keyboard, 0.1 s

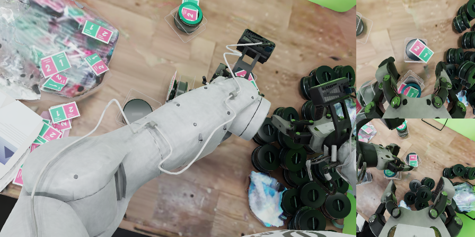R 451 711 250, -28 64 71, 93 -1 37, 105. L 367 796 323, 40 78 48, 87 -15 -47, 93. Camera 861, 26 92 28, 96 -27 0

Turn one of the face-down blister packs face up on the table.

R> a12 f2 s5 k1 q1 l1 L> a8 r10 s1 k2 l2
